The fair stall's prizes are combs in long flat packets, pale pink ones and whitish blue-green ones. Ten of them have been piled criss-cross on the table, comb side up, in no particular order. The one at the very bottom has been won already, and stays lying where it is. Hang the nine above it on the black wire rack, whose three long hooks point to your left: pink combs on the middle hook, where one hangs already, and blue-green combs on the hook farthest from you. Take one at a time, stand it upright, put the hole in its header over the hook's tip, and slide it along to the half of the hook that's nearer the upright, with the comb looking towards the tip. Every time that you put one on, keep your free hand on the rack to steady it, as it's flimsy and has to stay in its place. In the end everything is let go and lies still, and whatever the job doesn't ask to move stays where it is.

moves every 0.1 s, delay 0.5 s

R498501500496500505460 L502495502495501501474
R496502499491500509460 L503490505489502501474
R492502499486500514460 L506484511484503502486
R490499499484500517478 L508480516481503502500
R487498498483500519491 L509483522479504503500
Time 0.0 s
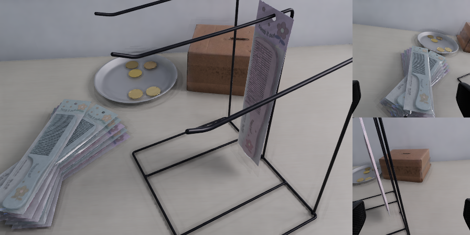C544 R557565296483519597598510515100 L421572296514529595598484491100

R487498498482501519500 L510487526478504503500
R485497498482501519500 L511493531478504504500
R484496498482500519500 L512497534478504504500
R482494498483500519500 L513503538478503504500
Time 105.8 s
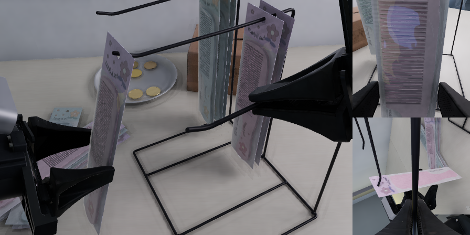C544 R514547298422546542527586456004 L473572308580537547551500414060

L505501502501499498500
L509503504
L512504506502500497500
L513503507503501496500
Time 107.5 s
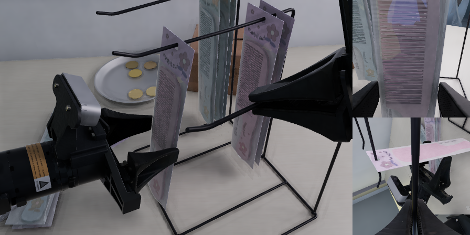C544 R514547298422546542527586456004 L492576318584523548550500413061

L527495513503501494500
L523495511503501495500
L520496509502501496500
L516496508502501497500
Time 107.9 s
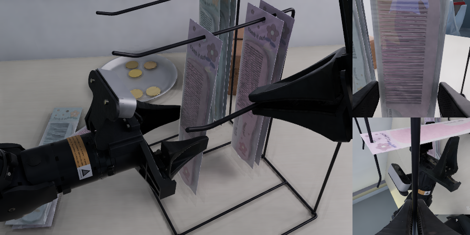C544 R514547298422546542527586456004 L502576324587516548548501412061

L513496506502501497500
L511496505
L509496504
L508496503
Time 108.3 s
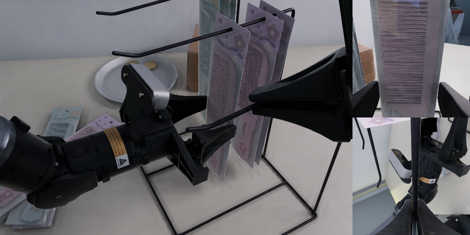C544 R514547298422546542527586456004 L511576328588510547547501412061

L508497503500501498500
L508498504
L506497503
L504497501
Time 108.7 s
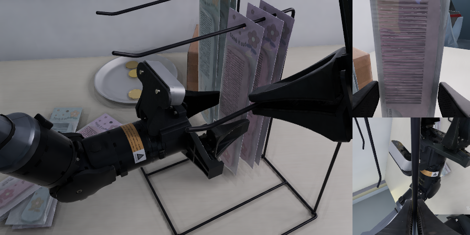C544 R514547298422546542527586456004 L516576330588507546546501411061

L502497499
L501497499
L501497499
L500497499
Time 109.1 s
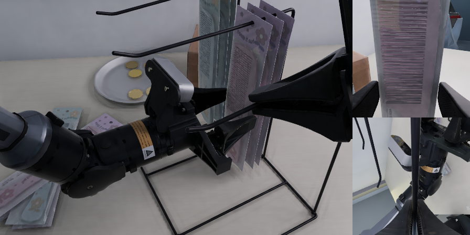C544 R514547298422546542527586456004 L518576332588506546546502411061

L500497499
L500498499
L500498499
L500498499
L500498499
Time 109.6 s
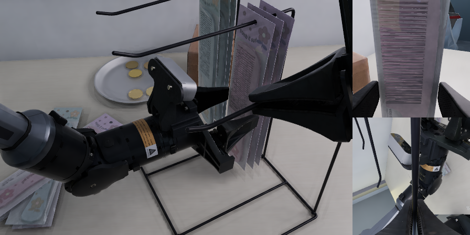C544 R514547298422546542527586456004 L519576332589506546546501411061

L500498499
L500498499
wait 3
L500498500501500500514
L500499500501500500514
L486500494499498504509
L473501488498496508500
L475504490498496508500
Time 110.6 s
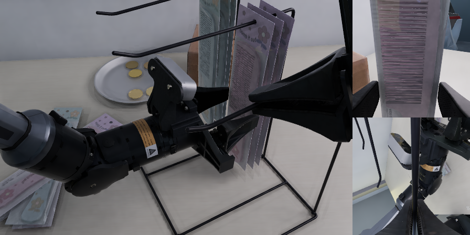C544 R514547298422546542527586456004 L519576332589506546546500411061

L469509493497494511500
L462511495496492513500
L455512495496490515500
L452513497496488516500
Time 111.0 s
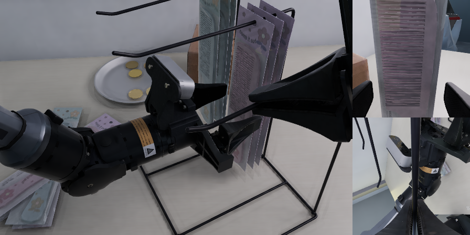C544 R514547298422546542527586456004 L517574331589506546546501411073

L451514499496488516500
L454515500495488515500
L453516502495488516500
L452517503494487517500
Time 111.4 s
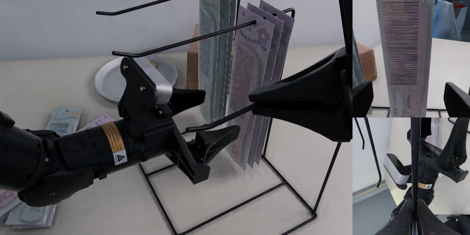C544 R514547298422546542527586456004 L508574326586516549549504413073

L456516504495489515500
L455518505493488516500
L454519506492488516500
L460518505493489514500
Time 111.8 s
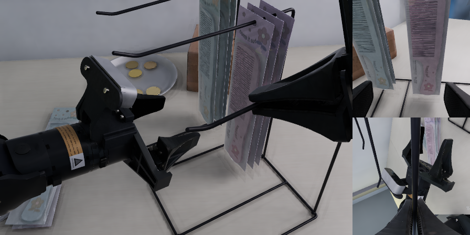C544 R514547298422546542527586456004 L495575325577529557557510419073

L459519506491489515500
L456520507489488516500
L464517506490490513500
L464515508489490512500
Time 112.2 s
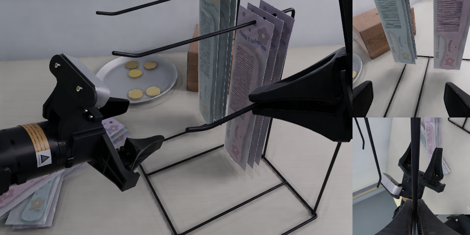C544 R514547298422546542527586456004 L482577326564542564564516425073

L462515511487489513500
L460516513484489514500
L459518512481489515500
L462520511479491514500
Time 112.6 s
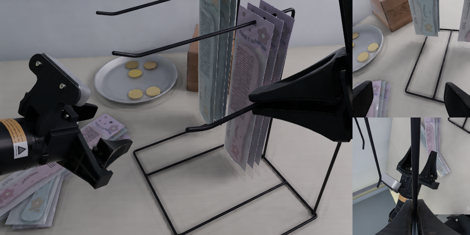C544 R514547298422546542527586456004 L469582328549556567569521431073

L467523508477492511500
L477520503481494507500
L482519501482496506500
L484518501482497505500
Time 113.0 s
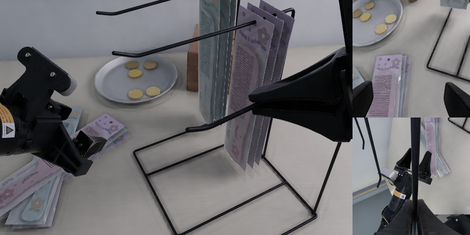C544 R514547298422546542527586456004 L458585332533569564574523437073

L485517502482497504500
L489514500486498503500
L491513498487498502500
L492513498486499502500
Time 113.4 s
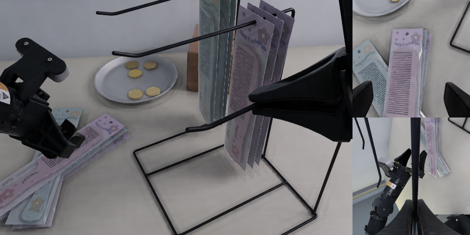C544 R514547298422546542527586456004 L449589336520583552577520439073

L493514498485499502500
L493514498485499501500
L494514497484500501500
L495514496483501500500
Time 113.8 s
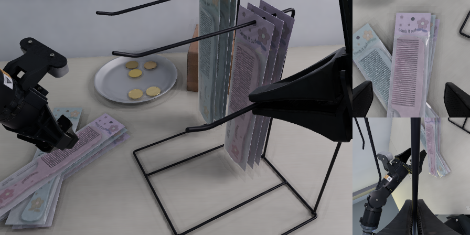C544 R514547298422546542527586456004 L445591337515590540578514439073

L497512495487501500500
L498509494491501500500
L498507494494500500500
L499506495495500500500
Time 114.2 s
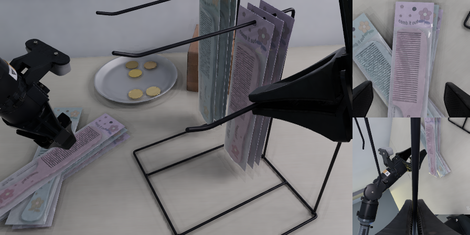C544 R514547298422546542527586456004 L444594338513595530578509438073

L499506496496500499500
L499506496496500499500
L499505497496500500500
L500503498
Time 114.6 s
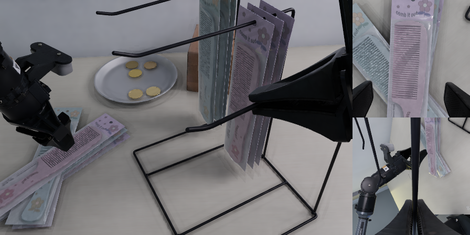C544 R514547298422546542527586456004 L443595338513597520577503437073

hold
hold
hold
hold
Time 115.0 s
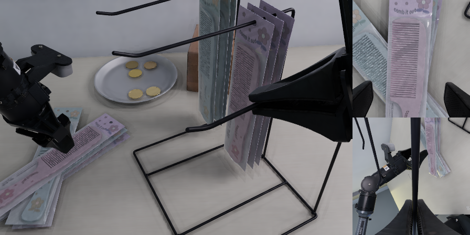C544 R514547298422546542527586456004 L443596338513597518577501436073

L497507498496500503500
L495513497492500506500
L493519495489501509500
L492520494488501510500
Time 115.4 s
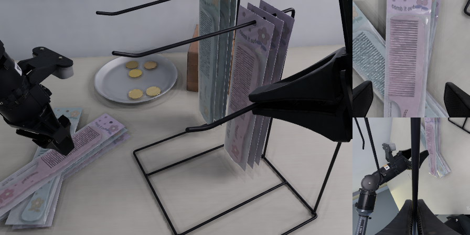C544 R514547298422546542527586456004 L443597337513598516577500436073

L494518494489501510500
L497515495492501508500
L498512496494501506500
L498510497496501504500
L498509498497501503500
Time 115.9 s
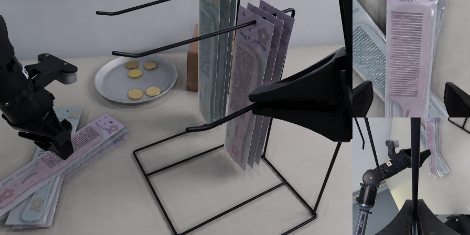C544 R514547298422546542527586456004 L441601337508599508577499437073

L499507498498501503500
L500507499
L501507499
L501506500
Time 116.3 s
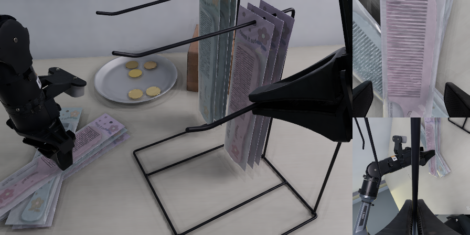C544 R514547298422546542527586456004 L440607336500600498577499436073

L501503500
hold
L501501500501501501495
L501501500501501501495
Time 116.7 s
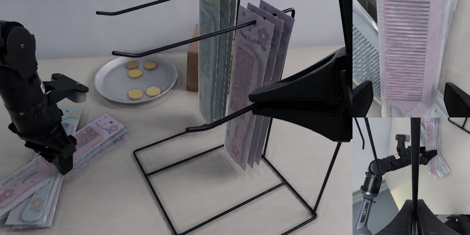C544 R514547298422546542527586456004 L439609335498600496577499436073

L501501500501501501490
L501501500500501500490
L500501500500500500490
L500501499500500500490
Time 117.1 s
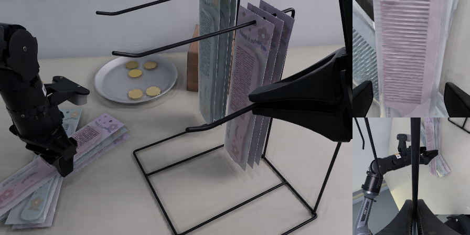C544 R514547298422546542527586456004 L439610335498600495577499436073

L500501499500500500495
L498489497504500500495
L496477495509500500495
L495465492516501500505
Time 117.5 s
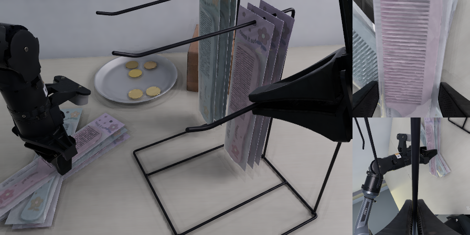C544 R514547298422546542527586456004 L440610335497600496576499436061

L496457492521501500500
L498457490525502500500
L500460488526503499500
L502464488526505497500
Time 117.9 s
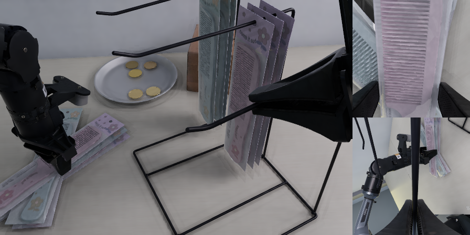C544 R514547298422546542527586456004 L439609334497600497576500435060

L504467488525506496500
L506469488525506494500
L507470487525506493500
L508472487525507491500
